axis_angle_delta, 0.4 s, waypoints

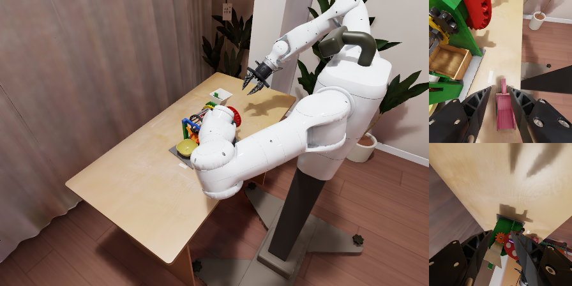R 439 -252 175, 37 60 -71, -92 17 -34, 36. L 322 84 94, 5 -44 -90, -99 -14 2, 36. Camera -54 745 856, 41 -59 -69, -82 -57 0

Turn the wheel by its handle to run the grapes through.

right position: -1.8 3.6 -2.9; rotation: 0.78 0.61 0.15 11.4; gripper: 3.7
left position: 4.0 -2.8 4.6; rotation: 0.49 -0.16 -0.86 4.7; gripper: 3.7
